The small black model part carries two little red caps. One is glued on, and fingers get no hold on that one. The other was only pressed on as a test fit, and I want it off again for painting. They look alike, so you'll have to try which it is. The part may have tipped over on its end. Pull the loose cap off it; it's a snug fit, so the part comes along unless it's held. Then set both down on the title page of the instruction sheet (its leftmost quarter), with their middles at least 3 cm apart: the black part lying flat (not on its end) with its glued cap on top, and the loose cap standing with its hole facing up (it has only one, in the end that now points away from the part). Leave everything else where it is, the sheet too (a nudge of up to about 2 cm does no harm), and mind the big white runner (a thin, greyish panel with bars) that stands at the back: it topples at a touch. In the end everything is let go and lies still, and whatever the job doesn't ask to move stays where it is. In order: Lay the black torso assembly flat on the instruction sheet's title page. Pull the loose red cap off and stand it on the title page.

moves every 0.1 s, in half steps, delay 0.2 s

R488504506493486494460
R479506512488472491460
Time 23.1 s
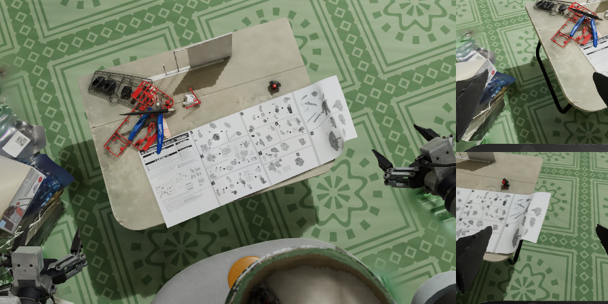C578 R578763317458558569586502550092e603729177 L419767274502560580600499499093e451707131

R475504519486466489460e632484589
R475508519487466487476e630472597
R474510517487466485488
R472510516487466485495
R477518513488464481500
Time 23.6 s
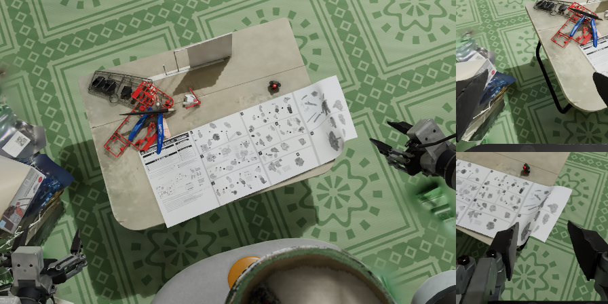C578 R572764320448569551571502570044e627724195 L419767274502560580600499499093e451707131

R476518515488464481500
R473514519489466483500e567408646
R474514523492466480500
R472516522492468480500
R472514524494468480500
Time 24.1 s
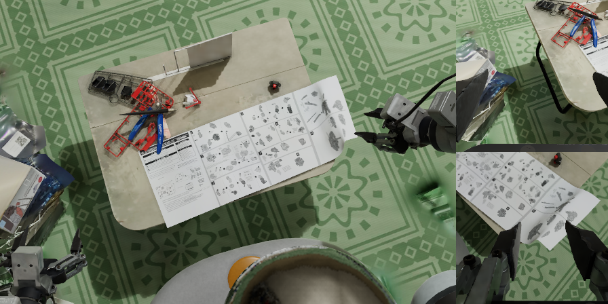C578 R564766323446580528548502587041e652702226 L419767274502560580600499499093e451707131

R474516523497466479500e459232710
R485518523497466475500e416246700
R479526520496464472500e391332674
R471524520497464475500
R470522522499466479500
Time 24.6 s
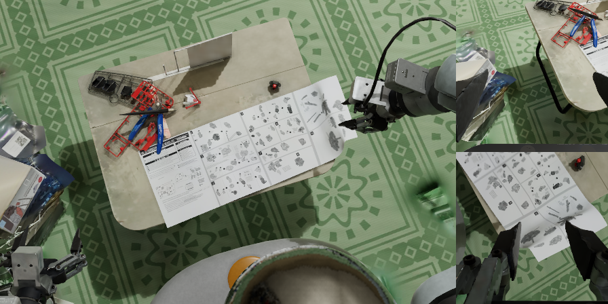C578 R555769329456590508518500598041e646655273 L419767274502560580600499499093e451707131

R466518525500466480500
R470518526503466478500
R466516525502466480500
R466518525504466480500
R468518526506466481500
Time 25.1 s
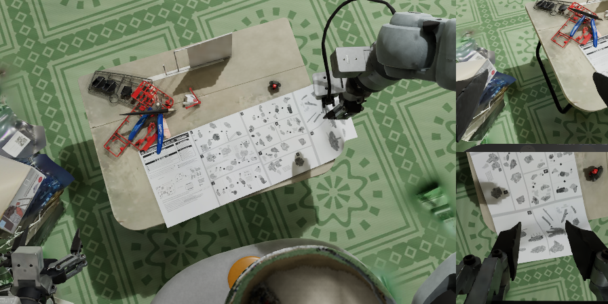C578 R547774334475597496486500599041e621641299 L419767274502560580600499499093e451707131

R468518524506468481500
R468520526508468481500
R468520524508466481500
R468522522508466483500
R468522524510468484500e427512525
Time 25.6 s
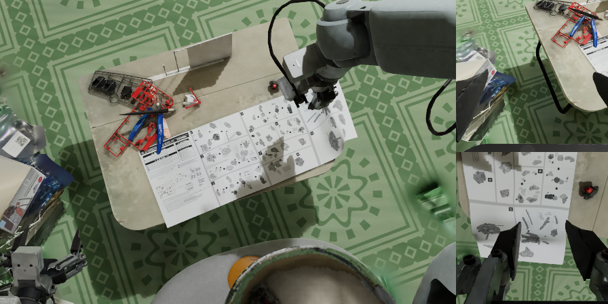C578 R539779340493600497457499590041e597638311 L419767274502560580600499499093e451707131

R472524524512468484500
R470526522514466485500
R472526522514466485500
R475528521513468487500
R479530522515468487500e458530513
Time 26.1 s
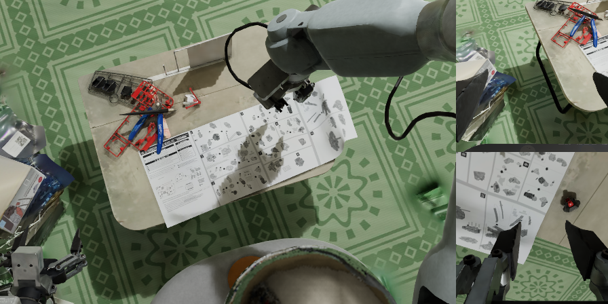C578 R532784346506600507433499574041e579640316 L419767274502560580600499499093e451707131

R483534521515468487500e470536514
R480536514515468489500
R484532515514470491500
R492530510512474492500e488532510
R498526508510480494500e506534512
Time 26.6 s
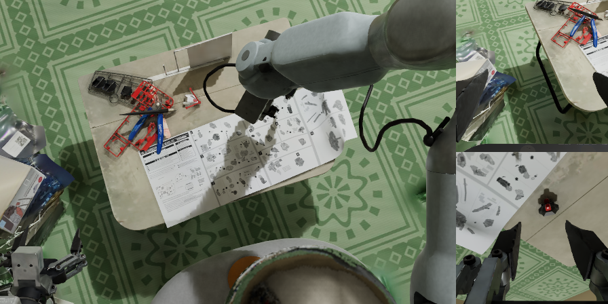C578 R527792352513596524414499551041e566646319 L419767274502560580600499499093e451707131

R497518495502492498500
R498512500504492499500
R499512504507488497500
R502514498505490497500e517526508
R500512500504492499500e525528508
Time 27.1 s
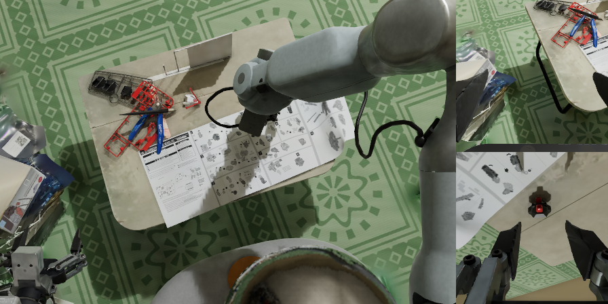C578 R525797355513593535407499537041e564651320 L419767274502560580600499499093e451707131

R498514498502492500500
R498512500502490498500
R502512500505492497500
R500508498e513518505
R499504496e518516504
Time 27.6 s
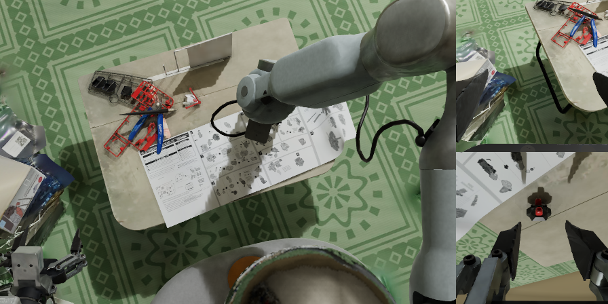C578 R525800356511591541404499527041e566655322 L419767274502560580600499499093e451707131

R499502496
hold
hold
hold
R504510501
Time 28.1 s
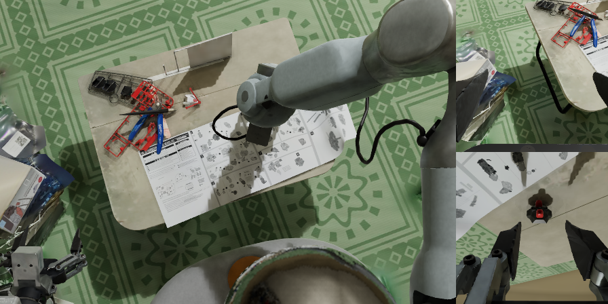C578 R525801356511590541403500526041e567658322 L419767274502560580600499499093e451707131

R505518503
R505516505
R504512509e521524505
R502512509e526526504
R503514505
R499510504
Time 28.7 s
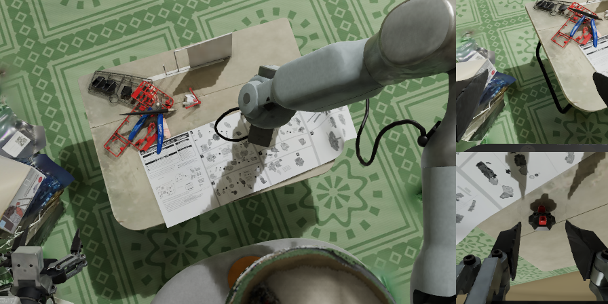C578 R526803356511590542403500525041e569661323 L419767274502560580600499499093e451707131

R501508506
R501510506e514520501
R500510508e518522502
R502508502
R499502504
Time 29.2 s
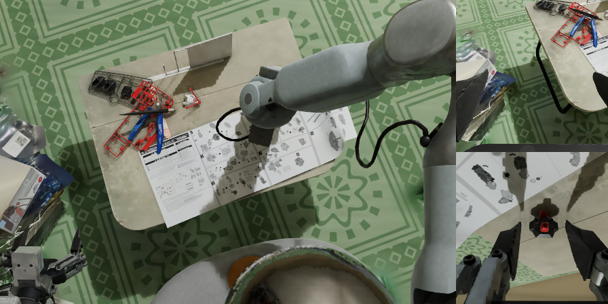C578 R527806357511590542403500526041e571665323 L419767274502560580600499499093e451707131

hold
hold
hold
hold
hold
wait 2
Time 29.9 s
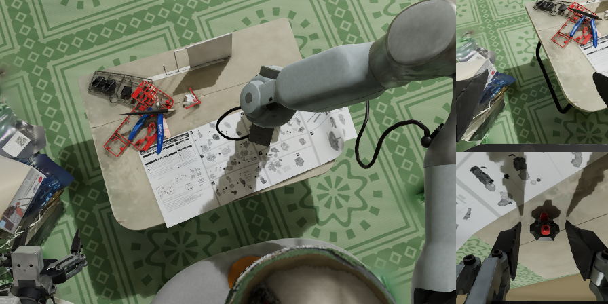C578 R527807357511590541403500526041e573667323 L419767274502560580600499499093e450707131

R500500500500500500472 L511506505498508500460
R500500500500500500472 L520512511496514499460
R500500500500500500480 L524516512496516501460
R500500500500500500488 L526516512496518501460e442484512
R500500500500500500488e516512500 L528516514496518501460e437480515
R500500500500500500488e518514500 L528520512496518501472
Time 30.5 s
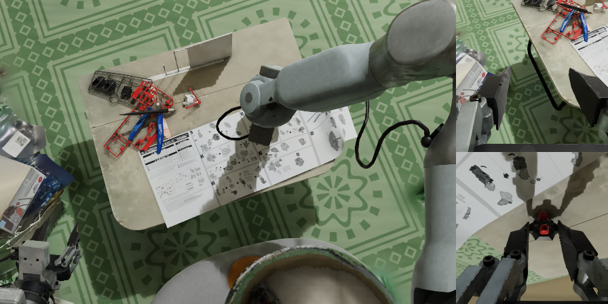C578 R527807357511590541403500526026e573667323 L423769276508562578600499491054e445707133

R497490493496502501490 L530520513496516499486
R494476490495504503490 L528518514496516501500
R487468487484510507490 L530518513496518501500e441488526
R484468478472514508490 L532520513496518501500e438486529
R479466485471516512490 L532522513496518501500
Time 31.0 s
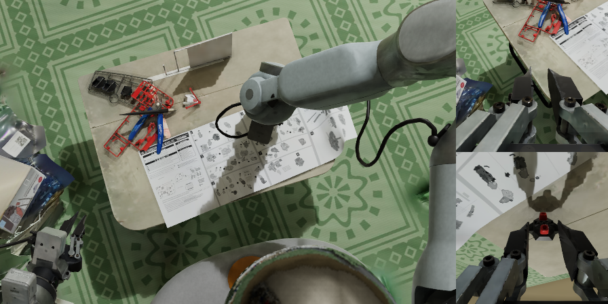C578 R526805355511592537404500528026e577667323 L431773280521565573596499473014e430705138

R474468486473518512490 L533520518496516501500
R472474477472518514490 L533520518498516502500
R467476474474518515490e530514496 L533520516498518502500e443492543
R466482468472518514490 L533522516495518503500e438488548
R462486459472518516490 L533520518495518503500
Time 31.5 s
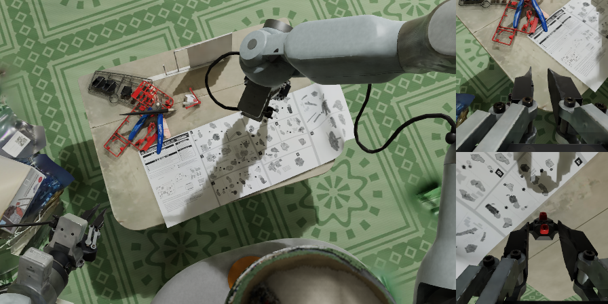C578 R521798348504600509409500542026e584666322 L440778284532567567591499458014e416704147

R464488461474518517490 L533520516496516501500
R462492459473518519490 L531522515496516501500
R462496459473518519490 L533522516495518503500e448490560
R462498459473516519490 L531522517497518503500e449488564
R462498459473516521490 L531520517497516503500
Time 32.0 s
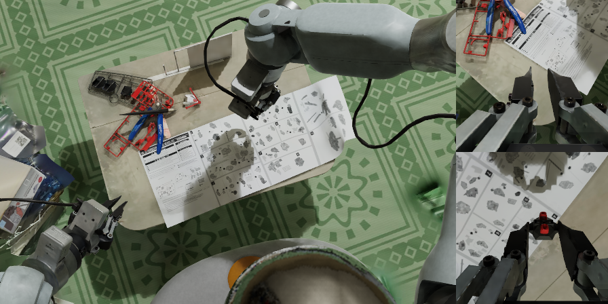C578 R511795337488598483417499556026e589672321 L449783288540570558583499444014e404703159

R462500459475518521490 L531520515495516503500
R462504459475518521490 L531520517497518503500
R461504456475518521490 L529520517497518503500
R460506458476518523490 L527520516497516503500e487524548
R460506458478518524490 L529518519498516502500e491528547
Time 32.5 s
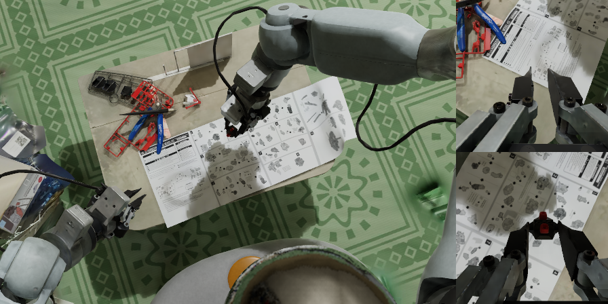C578 R500795325466587464427500568026e594681320 L458788293547573549573499432014e395705174

R463510457478518524490e508524494 L529520515497518503500
R461510456478516526490e499520496 L527518518497516503500
R467518458480516524490 L529518517497516503500
R465520457480516524490 L527518518497516503500
R466520460481516522490e491536494 L526516514498514502500
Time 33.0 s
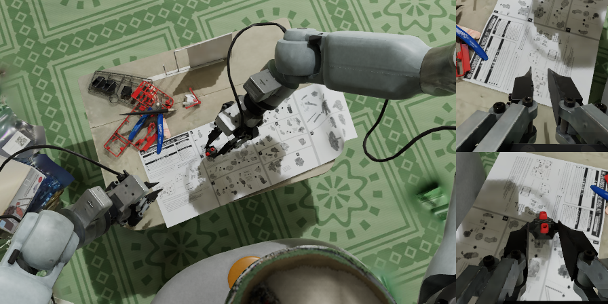C578 R490795315443569456438499578026e598688318 L465792296552575541562499422014e394713184

R468516470485514519490e481522502 L520514513498512502500
R479518475491508514490 L516512510498510502500e496508534
R489512485494506507490 L506508508e493498523
R490512492494506507490e478500507 L505506505500504502500
R485508493494506509490e469498509 L505506505500506502500
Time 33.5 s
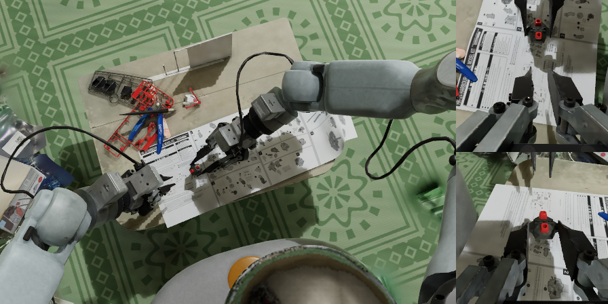C578 R482800306425550455448500586026e596698316 L471796299555577532552499415014e395720194

R492516490497502505490 L509506506500506502500
R491510494497504505490 L505506505
R491508494497504505490 L506504501500504500500
R491506494497504505490e478502505 L504506501
R489506495497504505490e476498507 L505504503500504502500
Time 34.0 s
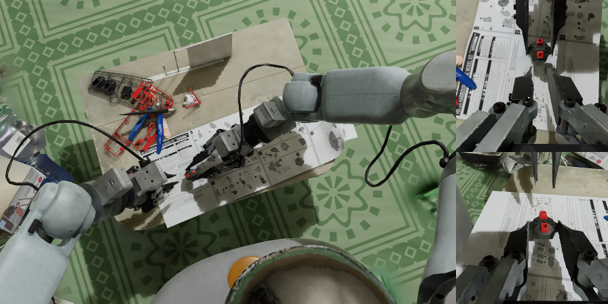C578 R479802304421542457452500588026e592700317 L473797300555578530548499412014e395721197

R495510495499502504490 L505504503e494496517
R494506499499502504490 L503502505e493492515
R499504496
hold
hold
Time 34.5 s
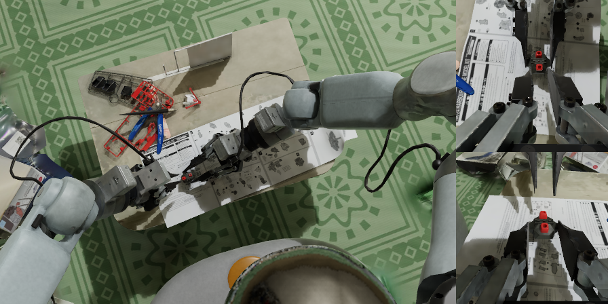C578 R477803303418538458454499589026e590702317 L474798301555578528546499411014e395721199

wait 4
L506506501
L512510503
L514516501
L508518500
L504512501
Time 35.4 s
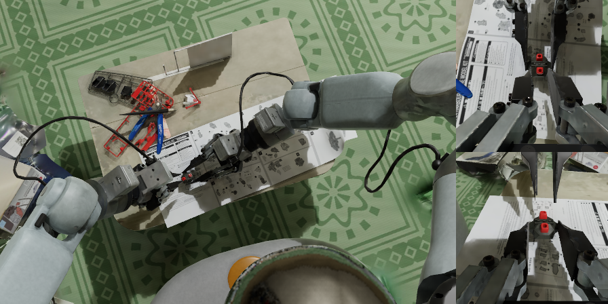C578 R477803303418538458454500589026e589702317 L475799301555578528546500411014e395722200

L502508500
L502510498
L502508498
L502504498e495494505
L502502498498500500486e495494505
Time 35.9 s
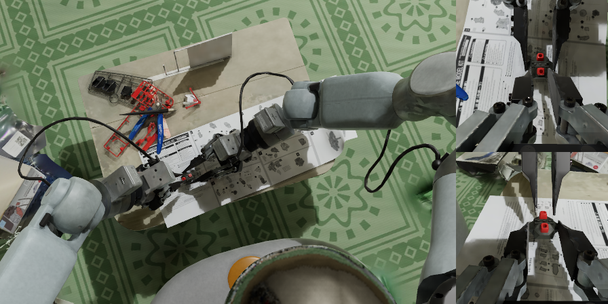C578 R477803303418538458454500589026e589702317 L476802302555578529546500411014e396723201

L500500500500500500486
L500500500500500500493
L500500500500500500495
L500500498500500500495
L500500498500500500495
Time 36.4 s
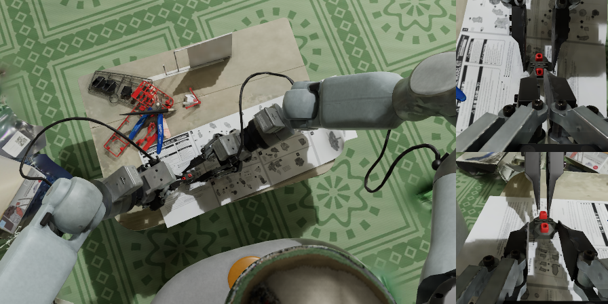C578 R477803303417538458454500589026e589702317 L476802302555578528546499411007e396722201

L500498498
L498494498
L497488497
L497482497
L498488498
L500496498
L502498498
L502498498
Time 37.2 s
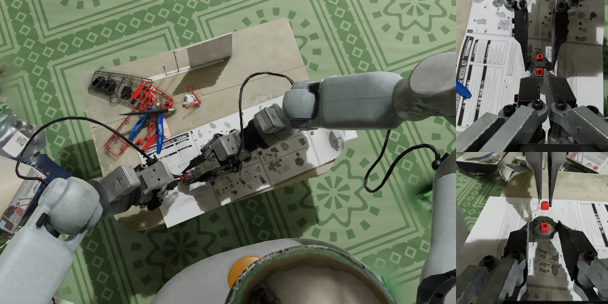C578 R477803303417538458454500589026e589702317 L475800302555578529547500411007e395721201

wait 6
R500506502 L479502493494500509495
R502512502 L460504487490500516495
R500510500 L468500495495500513495
R500510498 L482514496496500509495
R500508498 L485524495495500511495
R500508498e485498505 L485526495493500511495
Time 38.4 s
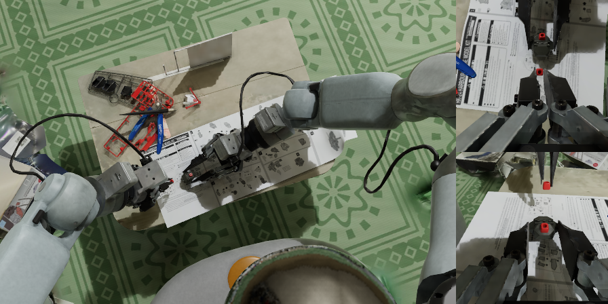C578 R477804303418538458454499589026e589703317 L470800300548584525547499412007e393719202

R500508498e483496504 L488520497496500509495
R500506500 L492514500
R499502504 L496512499e494490509
R497500503 L496514501e494490509
R498502502 L494516501
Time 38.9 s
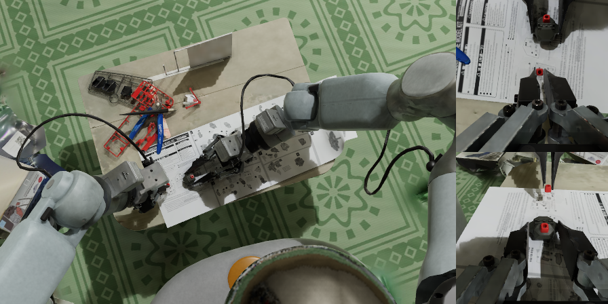C578 R478806303418538458454500589026e587703317 L468805299542588522547499412007e394720204

R498502502 L496514501
R498504500 L498512502
R500504498 L496514501
R498504498 L496512499
R498502498 L498508500
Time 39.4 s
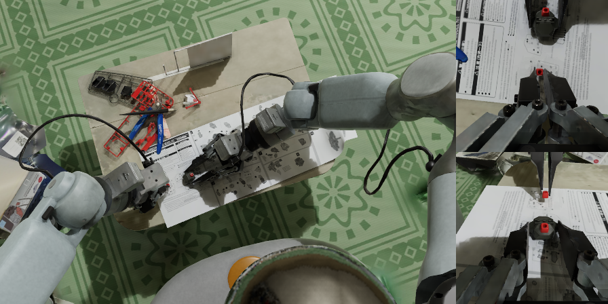C578 R478806304418538458454499589026e586703317 L467807299542588522547500412007e393719205

L498504500e497494505
L498504500e495494505
L496504501
L498502502
hold
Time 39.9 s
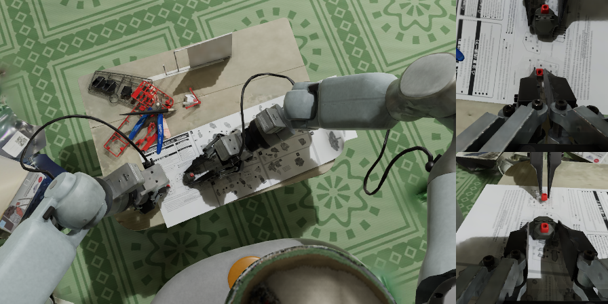C578 R478807304418538458454499589026e586703317 L467808299542588522547499412007e393719206

hold
hold
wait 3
R500500500500500500515 L498502500500500500517
R500500500500500500515 L498500500500500500517
R500500500500500500512 L498500500498500500513
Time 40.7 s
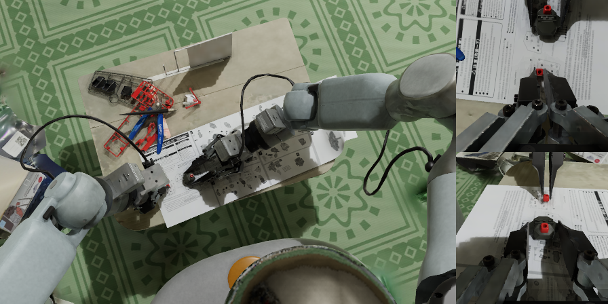C578 R478807303418538458454500589027e586703317 L467808299542588522547500412008e393719206

R500500500500500500505 L500500500500500500505
hold
hold
hold
hold
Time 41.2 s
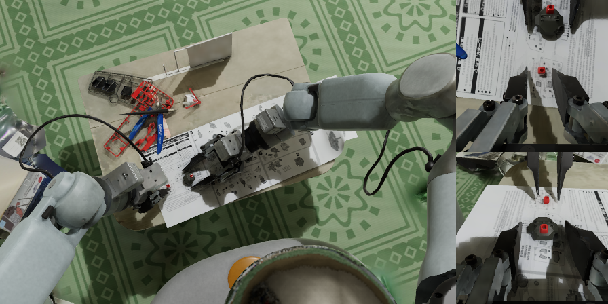C578 R478807303418538458454500589040e587703317 L467808299542588522547500412022e393718206

R503490503 L498490498
R507480504 L493480496
R520464513 L480464489
R531454517 L471454483
R542452524 L462452479
R546452523 L458454476
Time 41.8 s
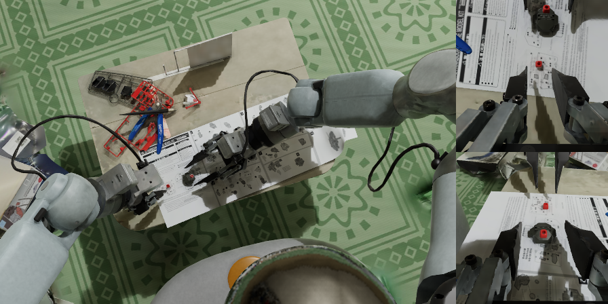C578 R480802304417538458454500589040e589700317 L464803297542588522547500412022e391715204

R529472515 L474474486
R509490506 L493492496
L505500497
L503500497
L503500497
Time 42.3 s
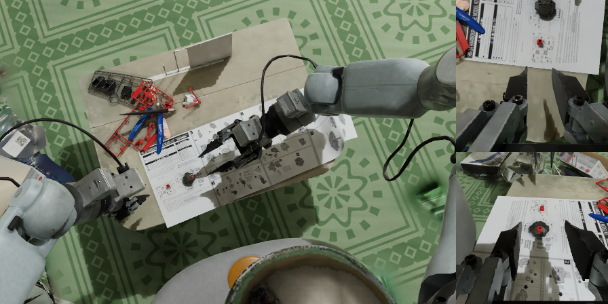C578 R487795308417538458455500589040e596693317 L457796294542588522547500412022e387706199

hold
hold
hold
hold
hold
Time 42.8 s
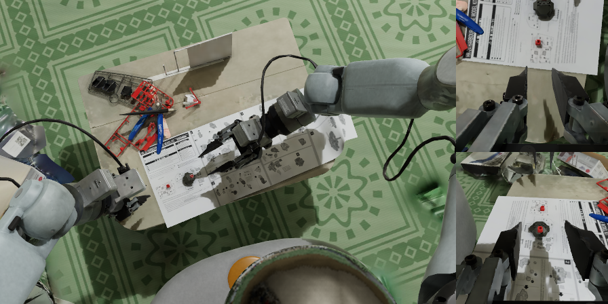C578 R487795308418538458454500589040e596693317 L457797294542588522547500412022e387706199

hold
hold
hold
hold
hold
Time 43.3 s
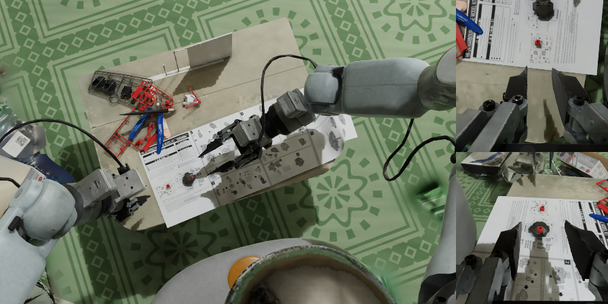C578 R487795308418538458454500589040e596693317 L457797294542588522547500412022e387706199

hold
hold
hold
hold
hold
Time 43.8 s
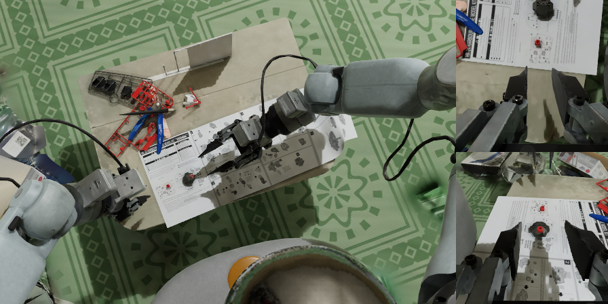C578 R487795308418538458454500589040e596693317 L457797294542588522547500412022e387706199

done
